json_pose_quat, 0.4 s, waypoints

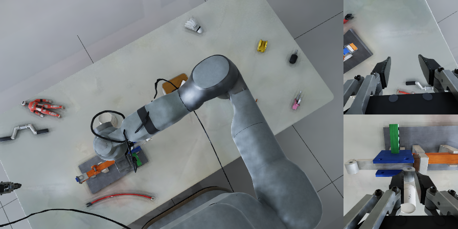R 374 80 156, 11 1 -99, -3 100 1, 20. L 443 476 189, 1 -24 -97, 46 86 -21, 44. Camera 143 0 1365, 21 -12 -97, -48 -88 0
{"right": {"position": [0.374, 0.080, 0.156], "rotation": [0.053, -0.016, 0.998, 0.005], "gripper": 0.020}, "left": {"position": [0.443, 0.476, 0.189], "rotation": [0.033, 0.237, 0.964, -0.119], "gripper": 0.044}}

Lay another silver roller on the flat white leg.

{"right": {"position": [0.374, 0.078, 0.147], "rotation": [0.052, -0.017, 0.998, 0.002], "gripper": 0.000}, "left": {"position": [0.442, 0.476, 0.189], "gripper": 0.045}}
